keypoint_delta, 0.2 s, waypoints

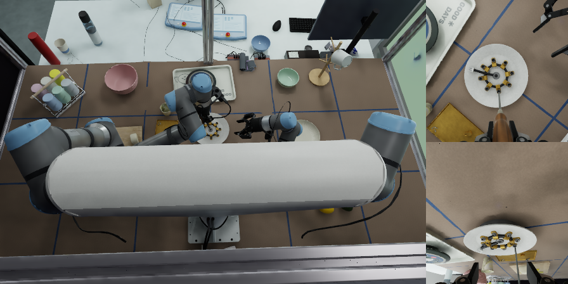R 144 1296 607, -74 65 18, -23 0 -97, 69. L -37 1179 600, 0 100 0, 63 0 -77, 25. Camera 1438, 1 93 37, 100 -1 0

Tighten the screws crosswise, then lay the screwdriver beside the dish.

R500500500501500504499500496 L501489501490500526510500474
